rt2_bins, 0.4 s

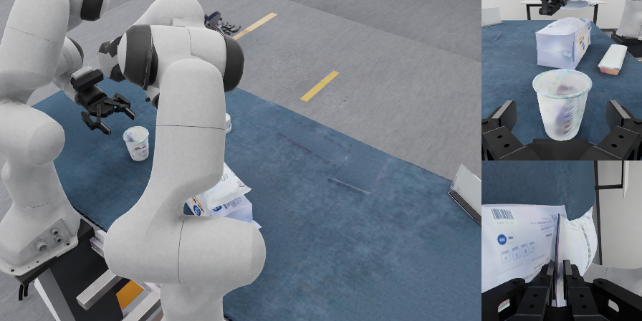R 329 48 169, -31 -85 -43, -17 -39 90, 7. L 335 352 87, -3 -97 -26, -100 3 0, 85. Camera -296 -593 963, 57 45 -69, 62 -79 0

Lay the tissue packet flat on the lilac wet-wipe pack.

0 133 126 107 140 146 127 255 128 128 128 128 128 128 0
